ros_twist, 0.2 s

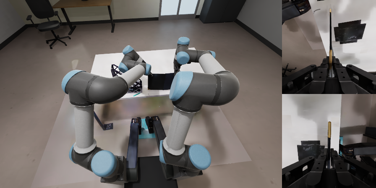R 636 -273 216, 1 -1 -100, -100 -4 -1, 6. L 648 -63 214, -8 -61 -79, 99 -12 0, 6. Camera -116 44 914, 62 -1 -78, -6 -100 -3

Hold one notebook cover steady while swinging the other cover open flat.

right_twist: {linear: {x: -0.009, y: 0.000, z: 0.000}, angular: {x: 0.00, y: 0.00, z: -0.12}}
right_gripper: {position: 0.000}
left_twist: {linear: {x: 0.000, y: 0.000, z: 0.000}, angular: {x: 0.00, y: 0.00, z: 0.00}}
left_gripper: {position: 0.000}
